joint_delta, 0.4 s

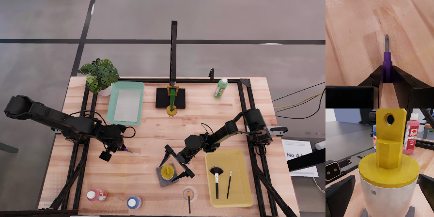R joints 12 121 45 64 -29 -5, -177 2 97, -65 74 -19, 75 66 0, 79. L joints -8 62 20 -18 7 13, -59 225 53, -19 -49 -85, -92 39 -2, 12. Camera -296 12 1025, 43 2 -90, 1 -100 -1

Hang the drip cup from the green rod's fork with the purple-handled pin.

R500500500500500500467 L500500500500500500488
